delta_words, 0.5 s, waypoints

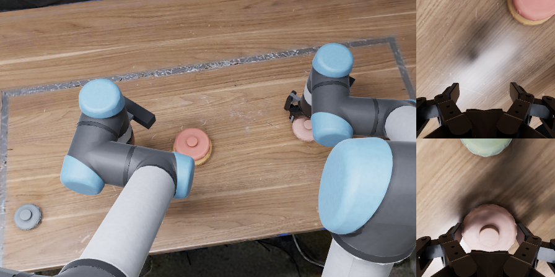R 247 1132 573, 0 100 0, 82 0 -57, 74. L -188 1069 448, 0 100 -1, 83 -1 -56, 73. Camera 1146, 0 90 43, 100 0 0

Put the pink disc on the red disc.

R left 97 up 43 near 16 tipaway 0 close 40 L left 146 down 3 near 68 tipaway 0 open 1
